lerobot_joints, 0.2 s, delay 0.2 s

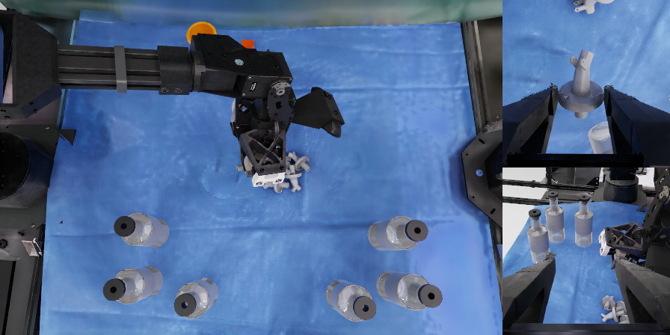R joints 8 -67 60 -4 18 5, -40 -233 336, -13 98 -14, 99 14 1, 42. L joints 9 28 -7 -17 83 0, 9 31 90, -31 18 -93, -93 -26 26, 32. Camera -142 5 680, 24 4 -97, 1 -100 -4
{"right_j1.pos": 8.1, "right_j2.pos": -67.5, "right_j3.pos": 59.6, "right_j4.pos": -4.1, "right_j5.pos": 18.1, "right_j6.pos": 4.6, "right_grip.pos": 61, "left_j1.pos": 9.3, "left_j2.pos": 27.7, "left_j3.pos": -7.3, "left_j4.pos": -17.3, "left_j5.pos": 82.6, "left_j6.pos": 0.2, "left_grip.pos": 46}

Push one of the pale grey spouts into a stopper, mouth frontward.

{"right_j1.pos": 8.1, "right_j2.pos": -67.5, "right_j3.pos": 59.6, "right_j4.pos": -4.1, "right_j5.pos": 18.1, "right_j6.pos": 4.6, "right_grip.pos": 62, "left_j1.pos": 9.6, "left_j2.pos": 26.8, "left_j3.pos": -7.5, "left_j4.pos": -17.7, "left_j5.pos": 82.3, "left_j6.pos": 0.4, "left_grip.pos": 0}
